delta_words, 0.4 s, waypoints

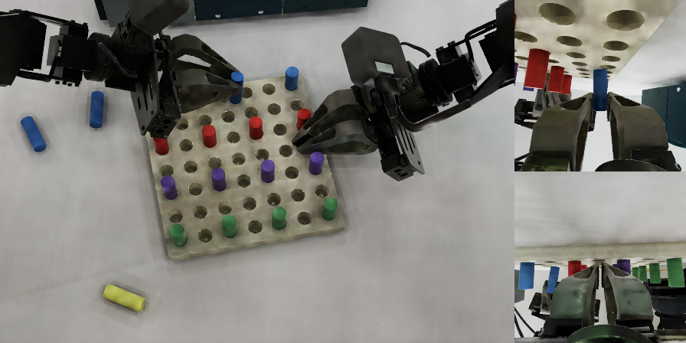R 52 674 344, -82 55 -15, 17 -2 -99, 2. L -30 653 406, 84 52 13, -21 10 97, 12. Camera 702, 0 91 42, 100 0 0

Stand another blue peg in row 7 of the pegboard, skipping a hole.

R down 12 near 7 ccw 1 tipright 2 L right 7 down 5 away 2 tipaway 1 cw 1 close 12
